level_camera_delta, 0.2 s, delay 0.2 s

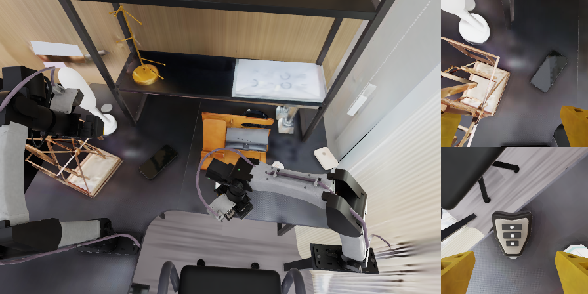R 40 779 227, -11 99 -11, -69 1 73, 77. L -405 532 381, 4 89 46, 100 -1 -6, 94. Camera 842, 0 86 51, 100 0 0

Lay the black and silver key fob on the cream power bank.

R497501496499499501499
